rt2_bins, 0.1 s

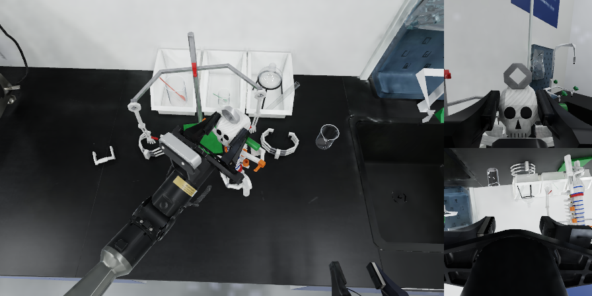R 234 -267 238, 93 11 -35, -8 99 11, 58. L 464 -16 374, 77 -60 23, -62 -78 3, 46. Camera 170 -13 839, 47 2 -88, 4 -100 0

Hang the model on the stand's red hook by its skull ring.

0 124 119 134 124 132 120 99 129 130 128 128 129 136 255
